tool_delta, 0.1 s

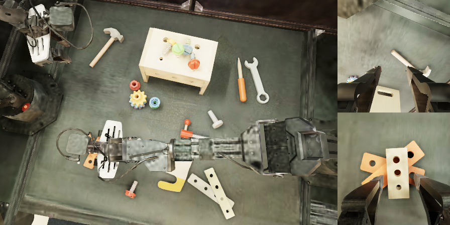R -211 669 37, -58 81 6, 9 -1 100, 48. L -299 579 312, 30 95 6, -18 0 98, 42. Camera 695, 0 98 22, 100 0 0

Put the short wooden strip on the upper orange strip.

R547498447501512501501 L500500500500500500499
